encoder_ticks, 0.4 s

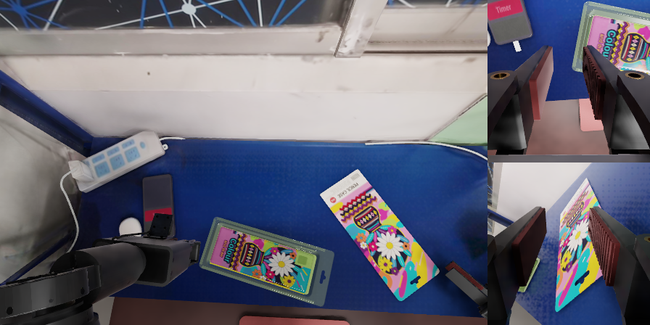R joints -136 91 101 -112 134 42 -64, 389 -256 62, 71 69 -13, 31 -47 -82, 36. L joints 29 74 -70 -108 -58 133 -73, 419 289 190, 13 -2 -99, -7 -100 1, 26. Camera 398 144 771, 30 6 -95, 4 -100 -5
506,3081,3201,777,3577,2529,1321,36,2380,2885,1252,816,1383,3562,1217,26

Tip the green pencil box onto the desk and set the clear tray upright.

505,3075,3195,775,3581,2520,1459,36,2372,2870,1267,811,1366,3556,1196,27
